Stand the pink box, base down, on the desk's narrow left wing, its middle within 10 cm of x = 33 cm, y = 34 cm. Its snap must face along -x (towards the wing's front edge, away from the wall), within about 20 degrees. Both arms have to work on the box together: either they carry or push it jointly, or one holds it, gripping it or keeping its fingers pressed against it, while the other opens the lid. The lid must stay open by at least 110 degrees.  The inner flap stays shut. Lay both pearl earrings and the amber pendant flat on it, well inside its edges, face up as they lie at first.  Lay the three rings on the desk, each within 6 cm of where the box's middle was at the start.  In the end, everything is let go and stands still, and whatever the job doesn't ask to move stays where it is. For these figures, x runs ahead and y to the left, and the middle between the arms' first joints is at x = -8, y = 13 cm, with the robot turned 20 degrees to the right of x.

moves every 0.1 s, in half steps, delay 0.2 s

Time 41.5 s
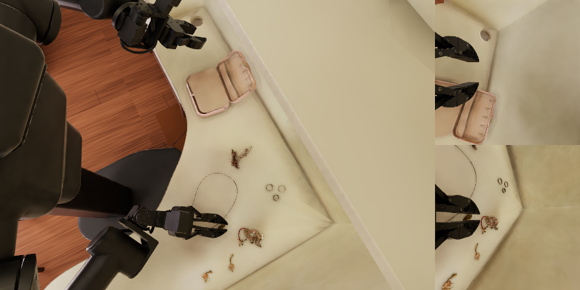C573 R507710250586550489488500401011e405655187 L487681392556570544562500421044e372634394

R503494501
R503494501
R502496499
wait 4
R495496533500494500490
R493492565500490500490
R487488605501484502490
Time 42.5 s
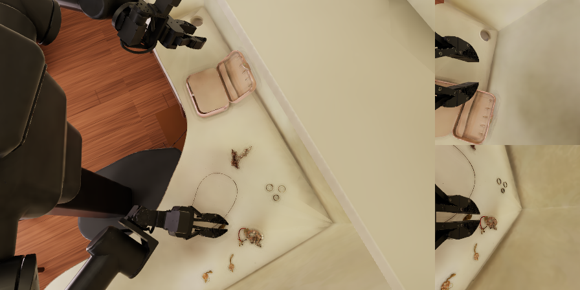C573 R507709251586549490489499401011e406656189 L487681392556570544562500421044e372634394

R485484626501480502490
R485480639503478501490
R484480642502476499490e510534575
R484484642502470499490e514528568
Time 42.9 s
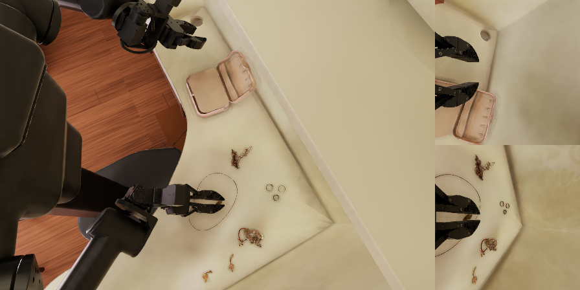C573 R504706274586550501502499400011e408662197 L487681392556570544562500421044e372634394

R481488641503466501490
R485488639500460500490
R484488642500454500490
R484490637500448500490
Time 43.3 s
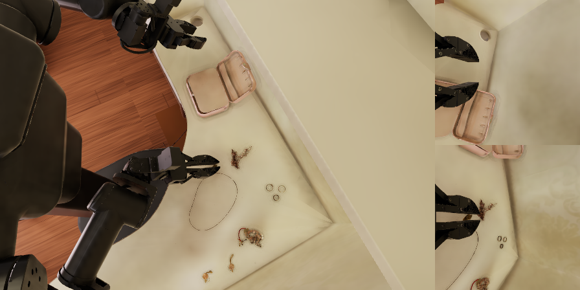C573 R500704302584550522526500403011e414666208 L487681392556570544562500421044e372634394

R485490635499444498490
R489490624501442497490
R489492620501442497490
R492494612499446498490
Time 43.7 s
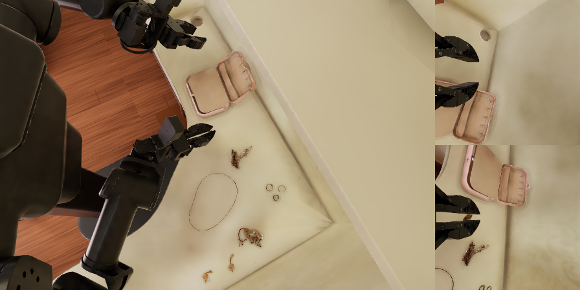C573 R496702329568550553561501421011e428668215 L487681392556570543562500421044e372634394

R490494612499446498490
R498506587499460498490
R503522560498474496490
R502532532497488499490
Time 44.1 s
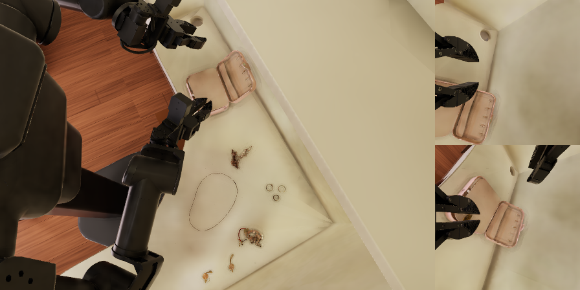C573 R494702350545550574585501447011e443666221 L487681392556570543562500421044e372634394

R501532513
R500518504500498500514
R497508503500498500513
R498502501500500500511
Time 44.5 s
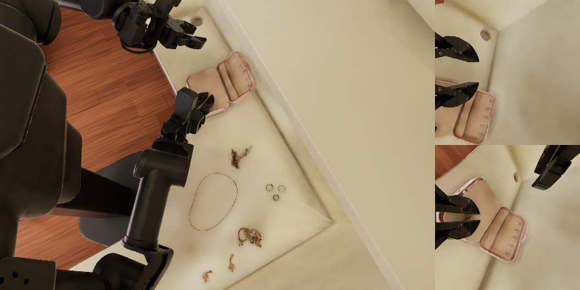C573 R494707354542550576588500452012e447665224 L487681392556570543562500421044e372634394

hold
Re510496498
Re510496498
hold
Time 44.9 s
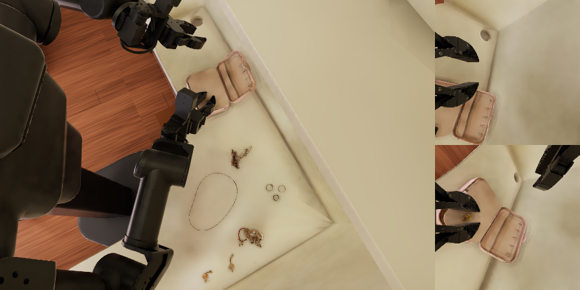C573 R494707354542550576588500452023e447665224 L487681392556570543562500421044e372634394

hold
hold
hold
hold
hold
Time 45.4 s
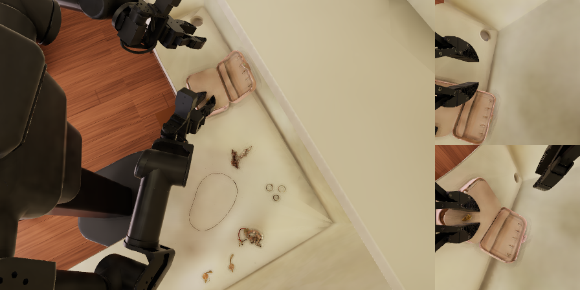C573 R494708354542550576588500452023e448665224 L487681392556570543562500421044e372634394

hold
R495476485500502500520
R490452469500506500520
R492460426502524499515
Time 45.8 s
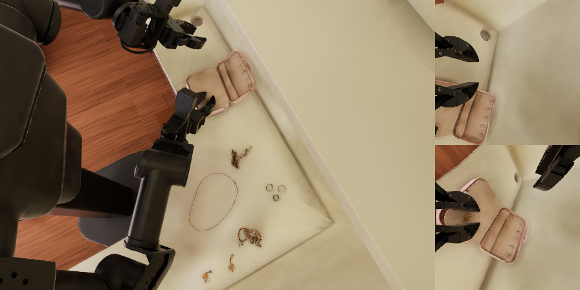C573 R494707353542551575587500451027e446665221 L487681392556570543562500421044e372634394

R494484391502540499506
R486508365500548504500
R487506363502552504500
R490508359501554502500
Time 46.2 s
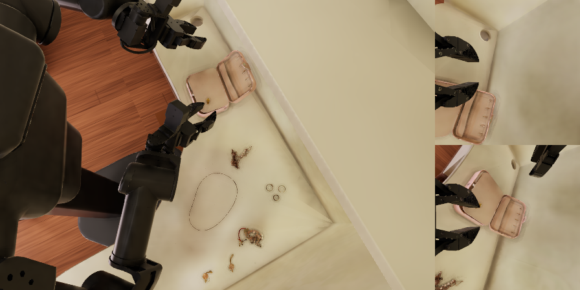C573 R494702333560550562572499431042e436666211 L487681392556570543562500421044e372634394

R486510359501554502500
R486510359502552504500e395482458
R487510358502552504500e398478465
R488512354501554502500
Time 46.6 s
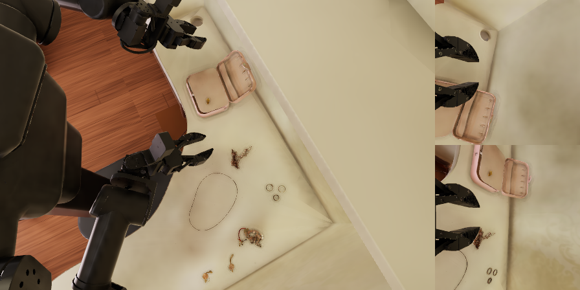C573 R493702304580549535541499409042e418664201 L487681392556570543562500421044e372634394

R488512356499554503500
R488512356499554503500
R491508357501554502500
R491510357501554502500e429476504
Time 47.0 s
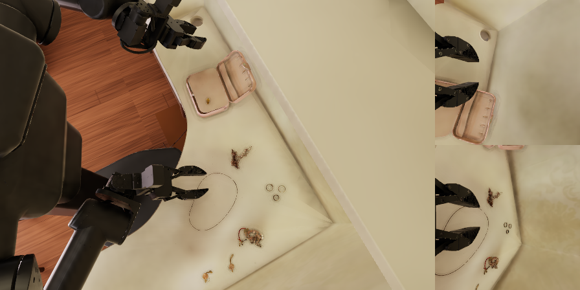C573 R492704275587549502503500400042e402659196 L487681392556570543562500421044e372634394

R490512355498554501500e426478516
R489512351499556503500
R491510352501556502500
R495506359500554500500e449490541
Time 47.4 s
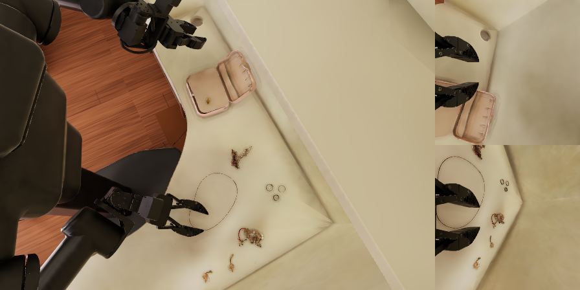C573 R491705245581550469465500406042e390655198 L487681392556570543562500421044e372634394

R493508366498552501500e447494553
R497524398498536501500
R509534430500520500500
R508526465500508500500
